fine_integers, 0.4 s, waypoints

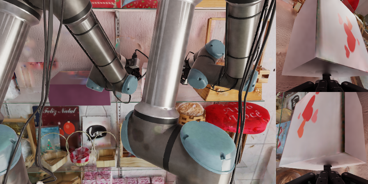R 614 -314 109, 75 25 -62, 64 0 77, 0. L 649 -126 103, 58 -59 -56, -62 12 -78, 1. Camera -338 -59 421, 92 -5 -38, -5 -100 1
61399,-31427,10861,16566,18616,10505,14,64870,-12647,10330,-14068,21988,-13596,62

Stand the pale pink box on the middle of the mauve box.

61362,-31121,12208,16550,18620,10531,43,64762,-12515,11867,-14029,21979,-13662,3
